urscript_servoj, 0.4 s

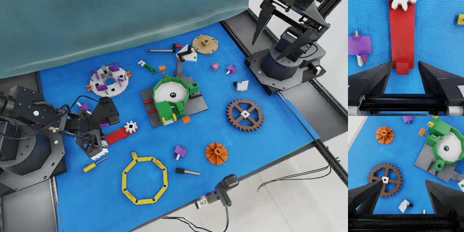R joints 18 -47 37 0 62 -10, -74 -239 293, -18 55 -81, 89 44 10, 64. L joints -14 -13 66 12 23 -32, -36 249 28, 3 -26 -97, -99 -13 0, 38. Camera -331 135 646, 42 -20 -89, -39 -92 2
servoj([0.3206, -0.8193, 0.6448, -0.0030, 1.0815, -0.1749]) # right
rq_move(0) # right
servoj([-0.2443, -0.2188, 1.1481, 0.2164, 0.3973, -0.5570]) # left
rq_move(104) # left

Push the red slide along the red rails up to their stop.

servoj([-0.2261, -0.2222, 1.1529, 0.1962, 0.3985, -0.5346]) # left
rq_move(255) # left
